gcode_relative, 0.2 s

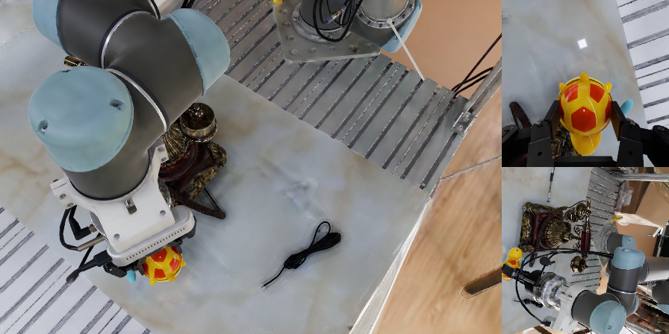R 676 111 88, -1 0 -100, 94 -34 -1, 59. Camera 767 332 750, -40 -27 -87, -60 80 3

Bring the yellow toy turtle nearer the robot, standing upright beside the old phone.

G91 G1 X-41.5 Y28.7 Z2.6 A0.0 B0.0 C0.0 S17.9
